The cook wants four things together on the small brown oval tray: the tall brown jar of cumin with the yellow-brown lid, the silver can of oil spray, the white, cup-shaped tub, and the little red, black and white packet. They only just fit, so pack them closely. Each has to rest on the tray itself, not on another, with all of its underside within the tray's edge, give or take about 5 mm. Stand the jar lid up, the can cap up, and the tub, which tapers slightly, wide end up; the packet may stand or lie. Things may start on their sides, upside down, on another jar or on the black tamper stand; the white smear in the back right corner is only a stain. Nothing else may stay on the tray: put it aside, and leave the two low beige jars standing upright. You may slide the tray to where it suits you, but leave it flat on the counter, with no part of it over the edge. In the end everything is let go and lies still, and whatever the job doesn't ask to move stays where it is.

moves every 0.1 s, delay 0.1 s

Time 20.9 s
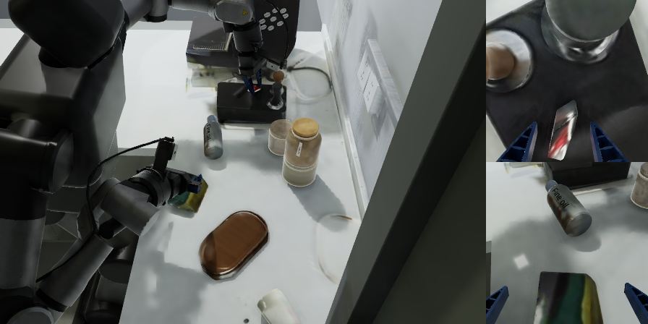C546 R459702433525551582595501470100e400680327 L511713537520597489452500413043e435632541

L501502499500500500460
L501500500500500500473
L501500500500500500488
L501500500500500500488
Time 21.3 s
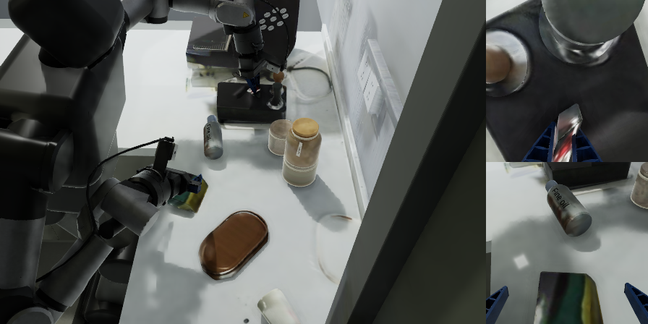C546 R459702433525551582595501470100e400680327 L511715537520597489452500412012e436633541

L500500500500500500488
L500489500
L500477500
L500464493e496474503
L497458486e494469503
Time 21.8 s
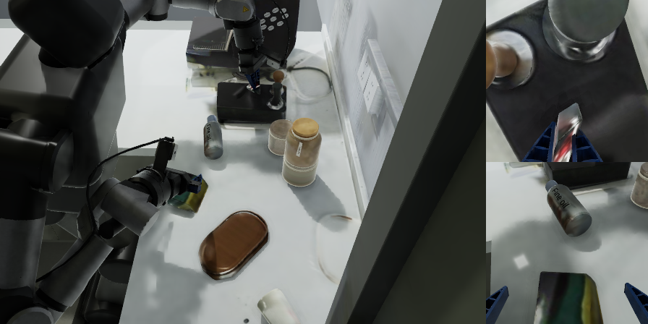C546 R459702433525551582595501470100e400680327 L511709536519597489452499412012e435630541

L490460474
L485465462
L483468457
L483468458
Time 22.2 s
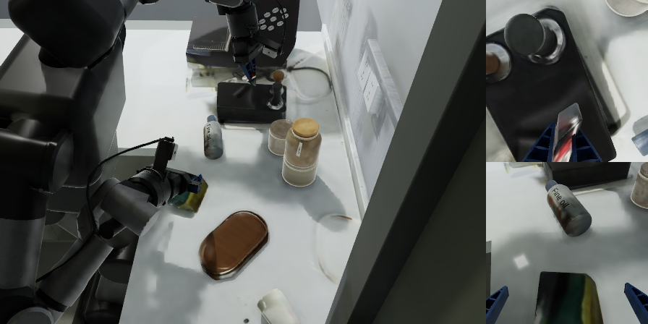C546 R459702433525551582595501470100e400680327 L507695526520597489453499412012e431619543

L483467457
L483466456
L491480474
L499493493
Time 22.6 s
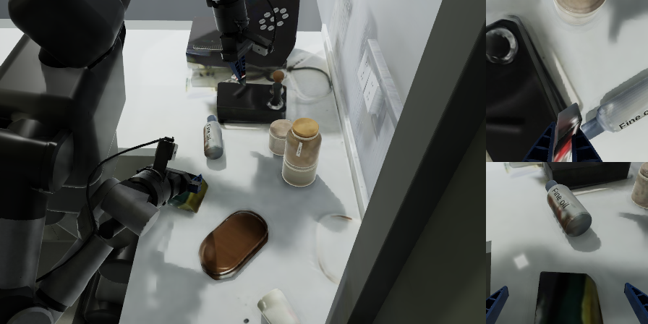C546 R459702433525551582595501470100e400680327 L498681508520597488452499412012e428610542

hold
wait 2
L502501499e502503500
L505504494498500500490e506508500
L510509485495499500490e512514500
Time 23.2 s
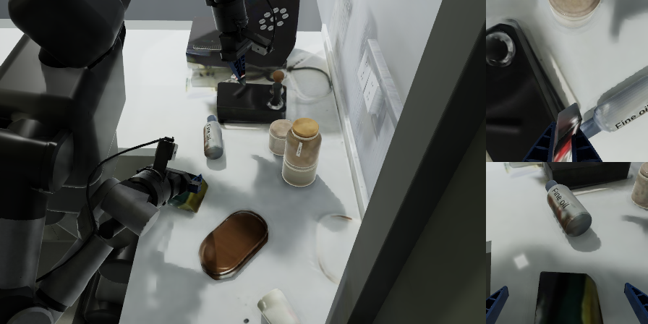C546 R459702433525551582595501470100e400680327 L498680507520597488452499412012e429611542

L515514477493498500490e518520499
L520518467491499500490e524525497
L522520458490500501490e530528493
L523522449490501502490e536530487
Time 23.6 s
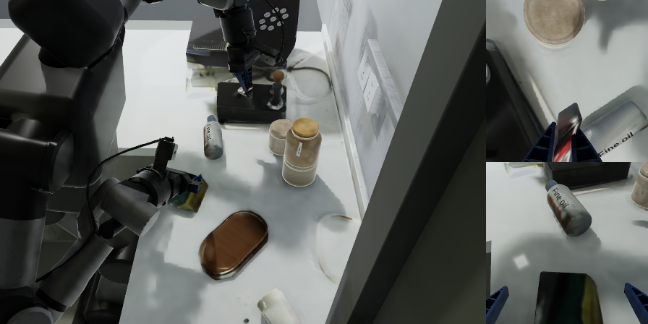C546 R459702433525551582595501470100e400680327 L504687496519596478454489412012e436619540

L524523439490502503490e541531481
L522524430491503503490e544530474
L518524422493505503490e546526466
L512523417495507504490e547522458
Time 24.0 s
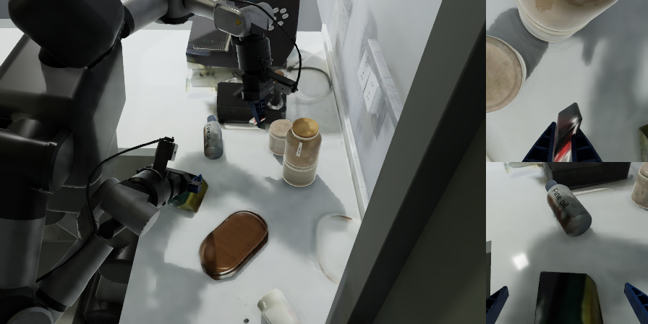C546 R459702433525551582595501470100e400680327 L512696474515593467453477415012e450630533

L507521413498508503490e546518450
L501519412500509502490e543513444
L494518412502511501490e538507439
L489517418505511499490e532502435
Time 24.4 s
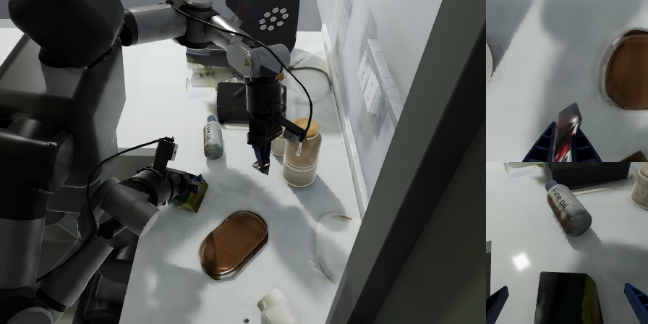C546 R459702433525551582595501470100e400680327 L513706435505593463445472422012e469638510

L484516424507512498490e525498434
L482515431508512496490e518495435
L481513440508511494490e511494439
L481512449508510493490e505493444
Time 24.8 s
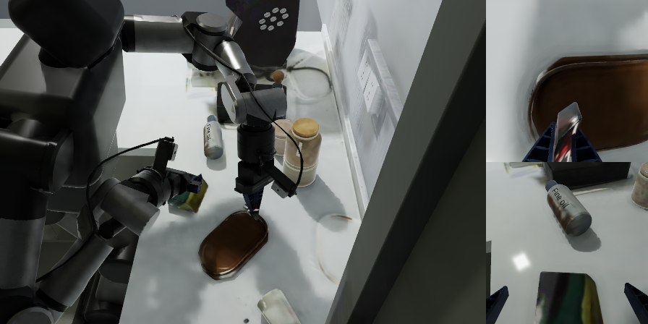C546 R459702433525551582595501470100e400680327 L505713405504596471432482429012e478638483

L483511457507509493490e501493450
L486510466506508493490e498494457
L489508474506506494490e496495465
L492505482504505495490e496496474
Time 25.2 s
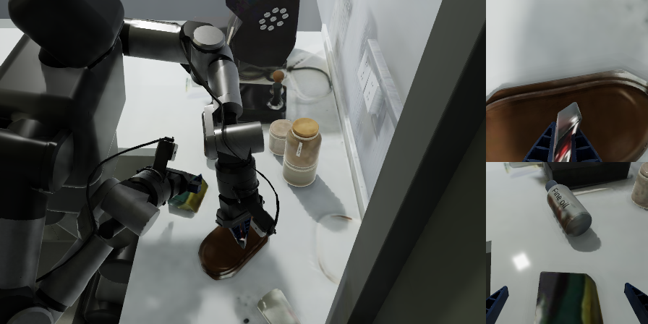C546 R459702433525551582595501470100e400680327 L498718389510597479423495436012e478635465

L496502489502503497490e497497486
L499501496e499499494
hold
hold
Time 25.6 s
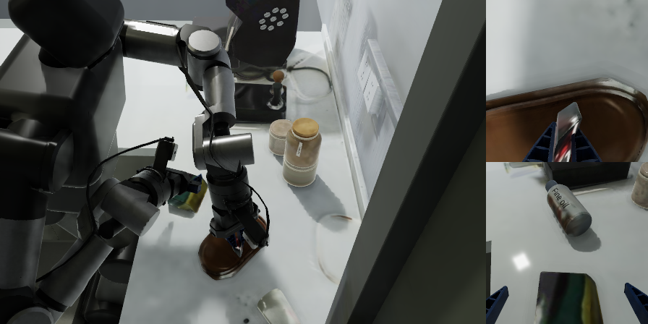C546 R459702433525551582595501470100e400680327 L496719385513597482421499439012e476634459

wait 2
L500504500500507500490
L500508501500513500490
L500512502500513500490
L500512502500513500490
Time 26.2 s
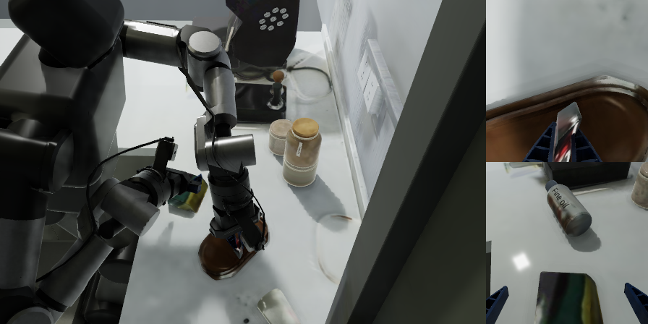C546 R459702433525551582595501470100e400680327 L497721385512597480414500450011e476635459

L499510501500507501490
L498509500
L498508500
L499507501
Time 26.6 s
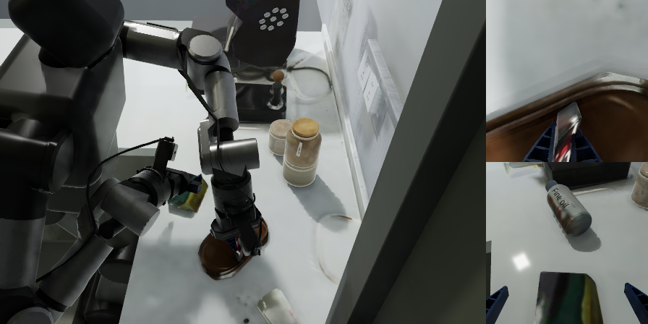C546 R459702433525551582595501470100e400680327 L497724386510597479410500457011e476638459

L500505500
L499504500
L499502500500501500517
L499502501500501500517
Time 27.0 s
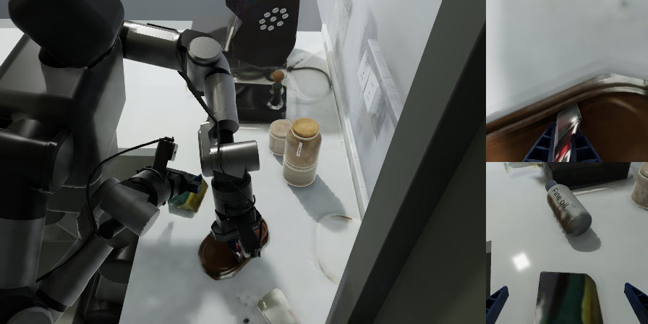C546 R459702433525551582595501470100e400680327 L497725386510597479410500457013e476638459

L499501501500500500513
Le500495498
L499495502e501492500
L499490503
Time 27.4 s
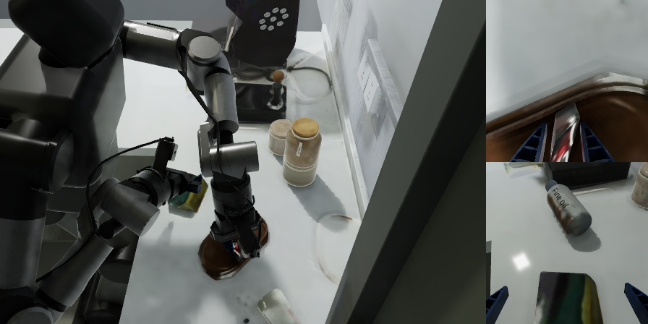C546 R459702433525551582595501470100e400680327 L496726386510597479409500457027e476638459

L498478504
L497468506
L498457506500500500540
L497452505500500500540
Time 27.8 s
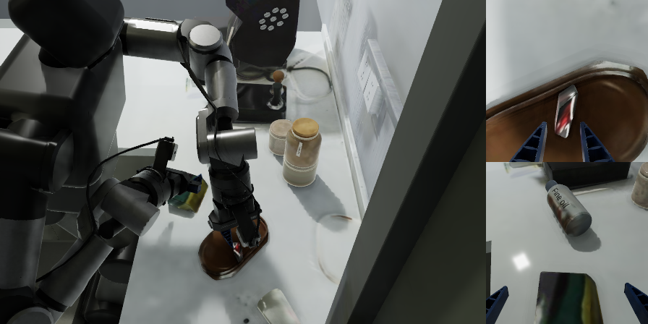C546 R459702433525551582595501470100e400680327 L496718388510597479410500457027e477633462

L498447503499501500540
L498447504500501500540
L499446504500500499528
L498446503499500499512e495460505
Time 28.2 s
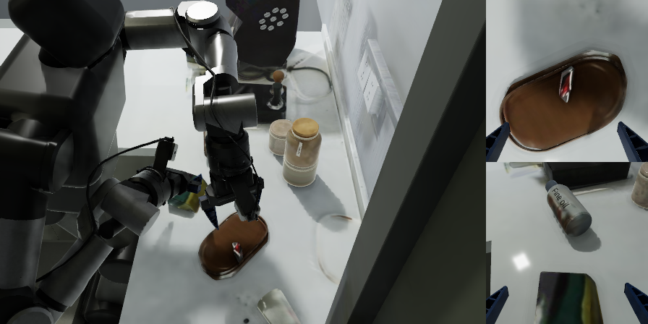C546 R459702433525551582595501470100e400680327 L494695390509598480409500458093e478620466

L499468501e496472503
L502489501
hold
hold
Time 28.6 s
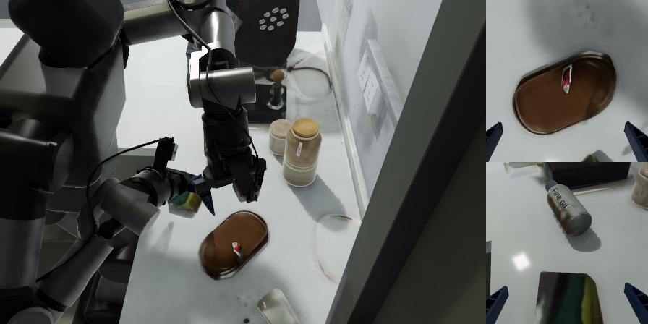C546 R459702433525551582595501470100e400680327 L494684391510597479410500457100e477611467

hold
L499501501e500501501
L498502501499501502500e501505504
L497503502497502505500e503510510
L497503504494502506500e504514516
L497504506492502507500e504519522
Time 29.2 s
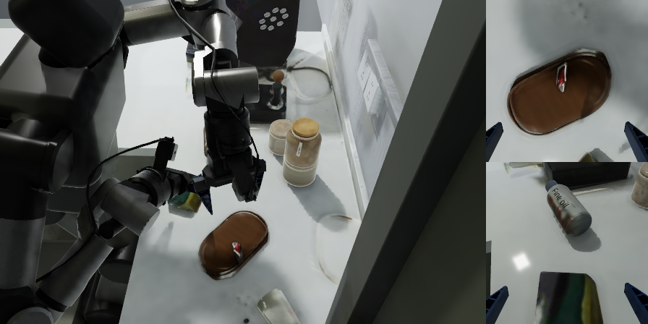C546 R459702433525551582595501470100e400680327 L493685391506597477408497460100e478613469

L496505507491503508500e503524526
L497505510489503509500e501528529
L498505514487503509500e498531534
L501505518486502508500e495533538
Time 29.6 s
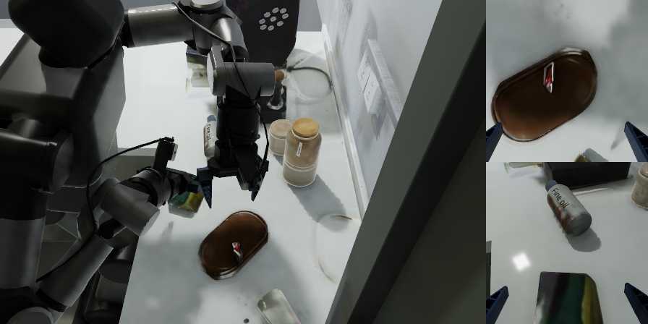C546 R459702433525551582595501470100e400680327 L493686395493593463408480467100e479624481

L503506522486501506500e490535540
L505508528485500505500e485536542
L507509534485499504500e479537544
L508511541486497502500e473535545
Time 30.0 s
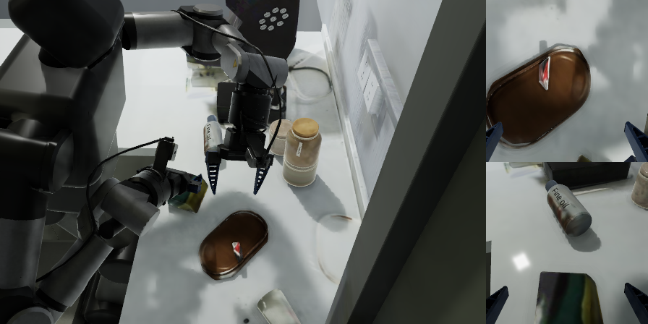C546 R459702433525551582595501470100e400680327 L495688405485582445409467475100e475637497

L507514546487496500500e467532545
L506517552489495498500e462528543
L504519558492495496500e458524541
L501520562494495495500e454518539
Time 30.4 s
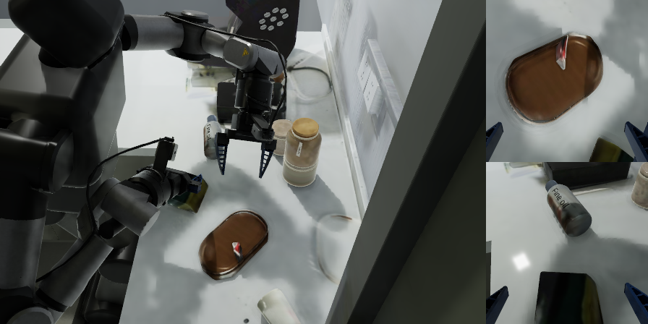C546 R459702433525551582595501470100e400680327 L499694424489572431409465478100e462649516

L496520565497495494500e451512536
L491521566500495493500e450506533
L486520566502497493500e450500530
L482518565504498493500e452494526
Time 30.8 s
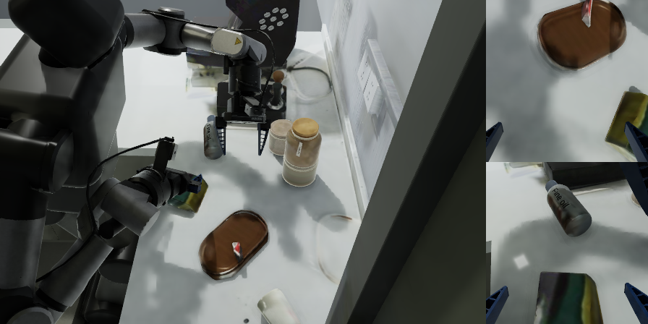C546 R459702433525551582595501470100e400680327 L498701448499570428407473475100e445654530

L479516562506499493500e454489522
L476514557507501494500e458485518
L474511553508503495500e462482515
L474509548509504495500e466479512
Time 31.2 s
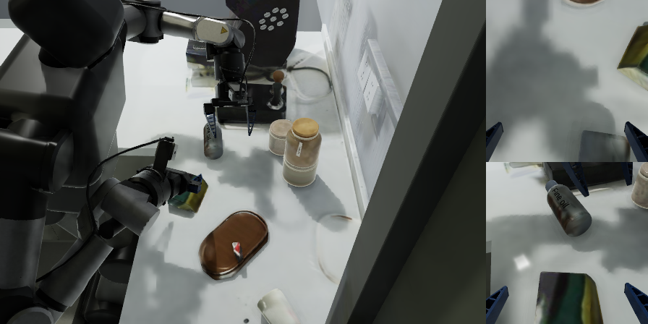C546 R459702433525551582595501470100e400680327 L490708476507575435404487475100e426649540

L474507542509505496500e471478510
L475505536508505497500e476479507
L477503530507506498500e480480505
L479502524507506499500e485482504
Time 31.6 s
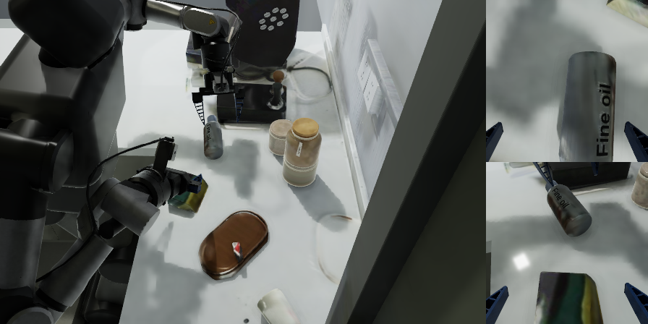C546 R459702433525551582595501470100e400680327 L481710493507582443402496482100e415640545

L483501520506505499500e488484503
L486501515504505499500e491487502
L490501510503504500500e494490501
L494501506e497494501
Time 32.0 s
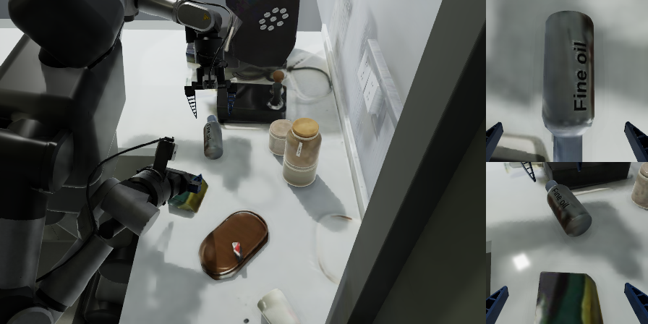C546 R459702433525551582595501470100e400680327 L475710500505586449400499490100e411634546

L497500502e498497500
hold
hold
hold
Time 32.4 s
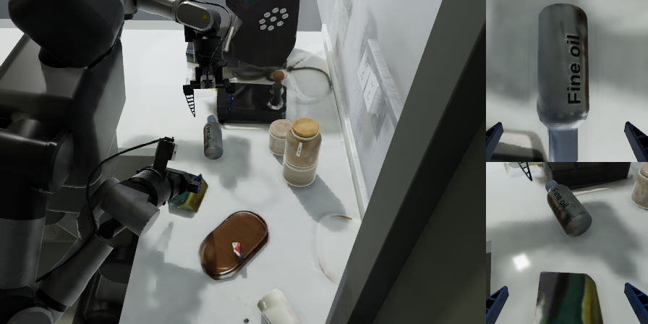C546 R459702433525551582595501470100e401679326 L474711501504586450400499491100e410633546

hold
R501502496498498499500e505498497
R503508485492494497500e515491488
R508516469485490494500e529480476
R516517453479487491500e539468468
R525512438475485490500e545455465
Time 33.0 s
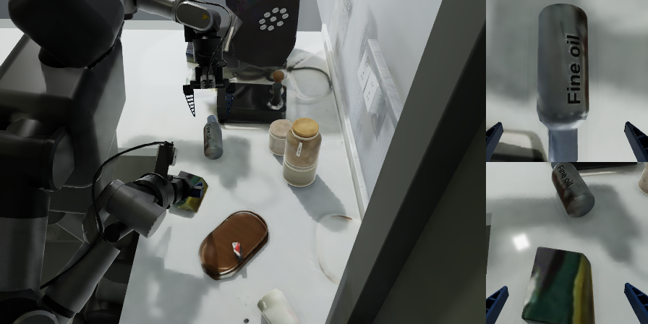C546 R459705427520559578598495478100e406676322 L474711501504586450400499491100e410633546

R535500429473485488500e545443466
R542486424472487487500e540434470
R542472425472489487500e531430476
R539462432475492487500e520431483
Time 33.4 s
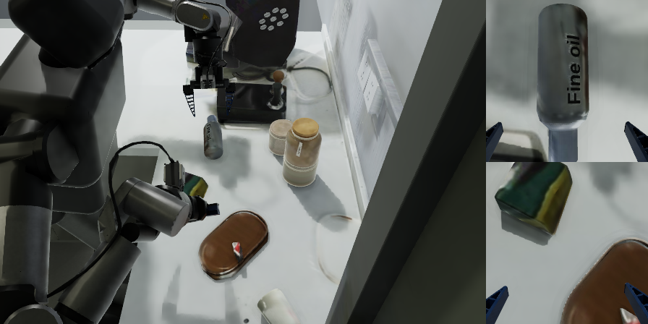C546 R470705396514585551597478508100e423651307 L474711501504586450400499491100e410633546

R532459444479494489500e510439489
R523463458484496491500e504453494
R515475475491498494500e500471497
R507489490497500498500e499488499
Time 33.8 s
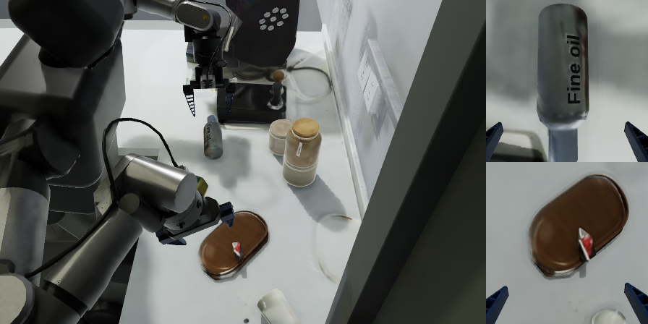C546 R480691375522593528593471524100e428630302 L474711501504586450400499491100e410633546

R502497497
hold
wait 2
R506502497499500499500e502501501
R520508491497499497500e506505503
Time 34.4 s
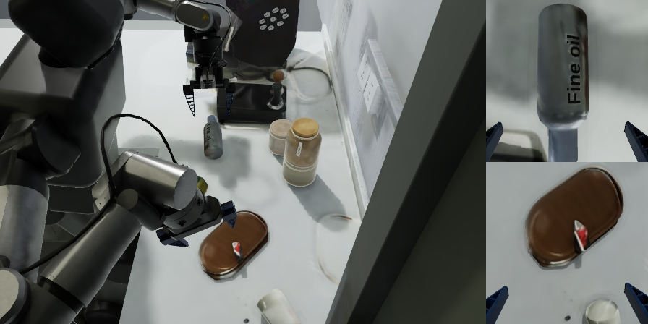C546 R481689374523594527593471524100e427627302 L474711501504586450400499491100e410633546

R536517483493497495500e513510505
R546525475489495494500e518513508
R550531470486494494500e521514511
R547534466483493495500e522513512
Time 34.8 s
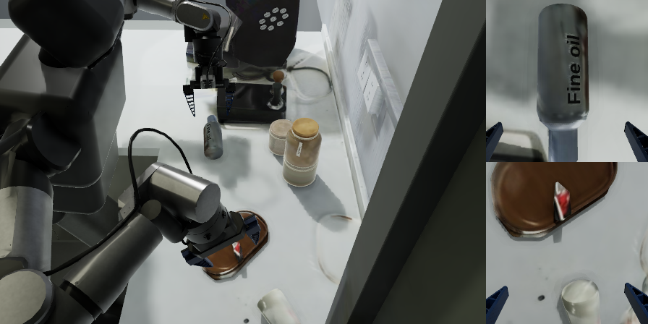C546 R494695366528594518589467532100e432631304 L474711501504586450400499491100e410633546

R539532466483492496500e521510512
R530525471485493498500e517507511
R518516482490496499500e512505508
R508506494496498499500e506502504
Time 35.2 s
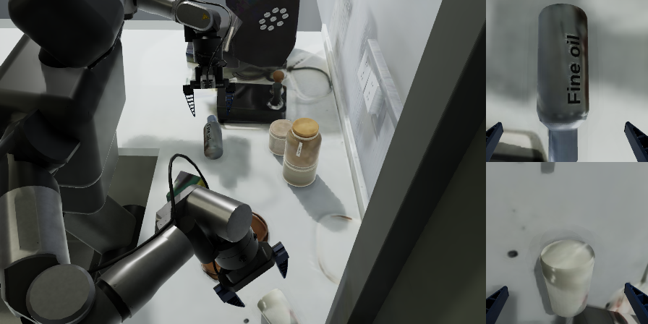C546 R511708350533595497583473549100e440635308 L474711501504586450400499491100e410633546

R502501500
hold
hold
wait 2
R502506500500501500477
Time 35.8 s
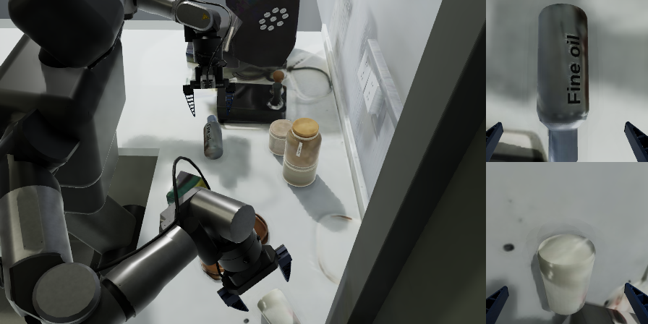C546 R512709349533594496582474551100e441635309 L474711501504586450400499491100e410633546

R504512500500503500477
R504515500500503501486
R503513500
R503513499500501500500e505498503
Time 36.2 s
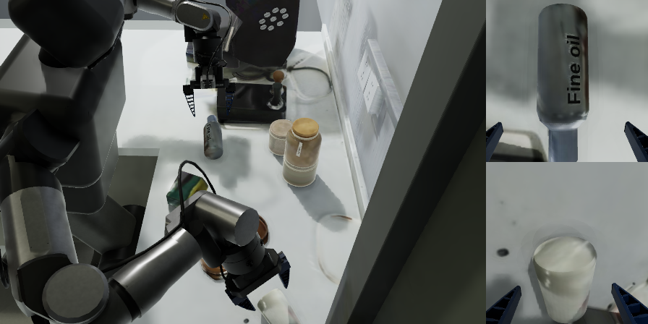C546 R514713349533594495584474548078e442638310 L474711501504586450400499491100e410633546

R504514499e505498503
R505513497
R504511499500501500500
R503512500
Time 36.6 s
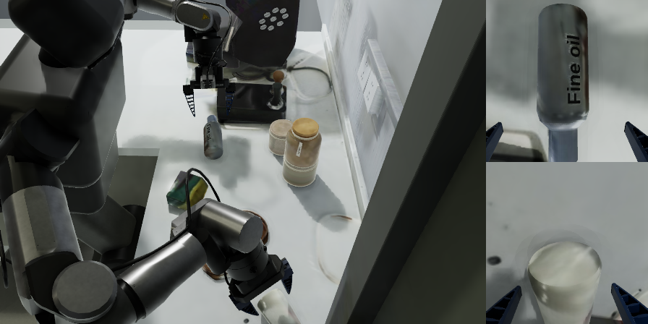C546 R515718349533594494584474548078e444638311 L474711501504586450400499491100e410633546

R503514500
R502511500
R501509499
R502510499
